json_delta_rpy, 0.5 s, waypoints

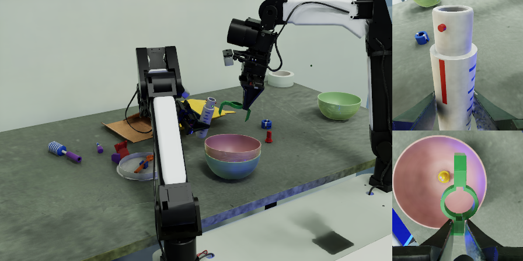R 264 -51 188, 9 18 -98, 84 -54 -2, 10. L 430 -31 86, -15 -90 -40, -95 24 -20, 33. Camera -640 667 592, 78 -49 -38, -53 -85 0

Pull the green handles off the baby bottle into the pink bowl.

{"right": {"position": {"x": -16.3, "y": 24.3, "z": -91.7}, "rotation": {"roll": -5.8, "pitch": 7.0, "yaw": -9.1}, "grip": 0.00}, "left": {"position": {"x": 0.5, "y": -0.3, "z": 1.1}, "rotation": {"roll": -0.1, "pitch": -0.1, "yaw": 0.0}, "grip": 0.00}}
